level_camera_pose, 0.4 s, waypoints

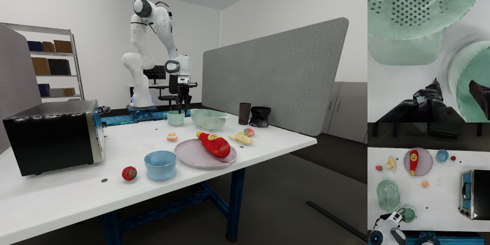R -7 254 1131, -5 100 -4, -78 -7 -62, 40. Camera 325, 0 27 96, 100 0 0
R498564533495600496422493438040

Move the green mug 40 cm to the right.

R498564533495600496422493438000
